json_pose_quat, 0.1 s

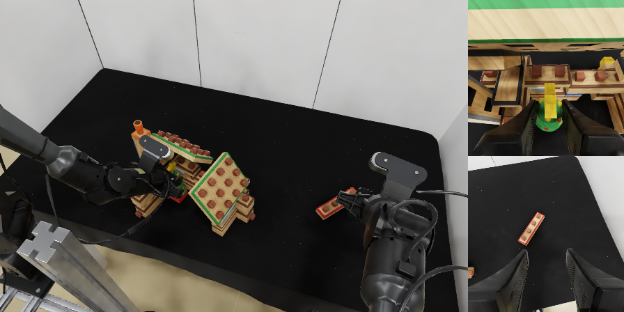R 233 -345 225, 66 -10 -75, -16 -99 -1, 46. L 248 94 103, 68 -17 -71, -24 -97 0, 30. Camera -133 -193 736, 60 20 -77, 32 -95 0
{"right": {"position": [0.233, -0.345, 0.225], "rotation": [0.025, 0.931, -0.076, 0.356], "gripper": 0.046}, "left": {"position": [0.248, 0.094, 0.103], "rotation": [0.047, 0.918, -0.112, 0.379], "gripper": 0.030}}

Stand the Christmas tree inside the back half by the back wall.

{"right": {"position": [0.233, -0.344, 0.225], "rotation": [0.025, 0.931, -0.076, 0.355]}, "left": {"position": [0.250, 0.093, 0.102], "rotation": [0.049, 0.917, -0.116, 0.379], "gripper": 0.000}}
